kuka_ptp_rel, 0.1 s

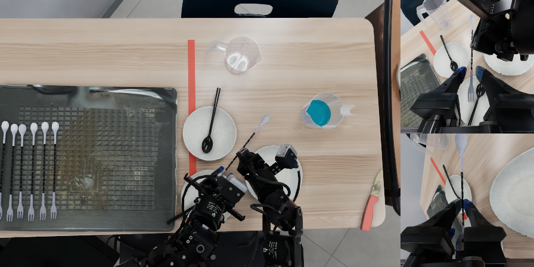R joints -5 5 2 90 52 -24 -42, 308 -128 89, 60 26 -76, -50 -61 -61, 4. L joints -6 -7 60 87 1 22 38, 258 -82 107, 66 -37 -65, -59 -79 -15, 21. Camera 295 11 857, 7 -4 -100, 1 -100 4

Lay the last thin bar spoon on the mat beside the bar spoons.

R: GRIP(0.0)
L: PTP_REL {A1 -0.45, A2 0.81, A3 -0.26, A4 -2.74, A5 -0.73, A6 -0.50, A7 -1.91}
L: GRIP(18.5)
